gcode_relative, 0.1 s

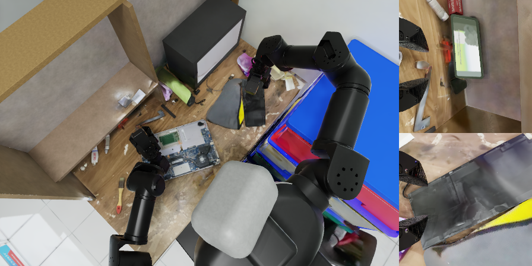R 386 -554 32, -5 -17 -99, 92 38 -11, 49. L 570 45 73, 84 -6 -54, -8 -100 -1, 44. Camera 152 40 1092, 22 -19 -96, -66 -75 0

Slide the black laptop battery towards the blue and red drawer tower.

T1 G91 G1 X3.8 Y-2.5 Z-0.4 A0.3 B-0.5 C1.7 S54.9
